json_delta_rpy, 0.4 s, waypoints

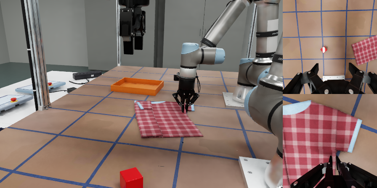R 324 -124 17, 1 0 -100, -94 -34 -1, 12. L 438 392 359, 0 0 -100, 1 -100 0, 88. Camera 276 967 441, 23 -92 -31, -97 -24 1

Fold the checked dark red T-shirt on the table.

{"right": {"position": {"x": 2.0, "y": 1.3, "z": 22.0}, "rotation": {"roll": -0.2, "pitch": 0.6, "yaw": 0.0}, "grip": 0.00}, "left": {"position": {"x": 0.1, "y": -0.1, "z": 0.1}}}
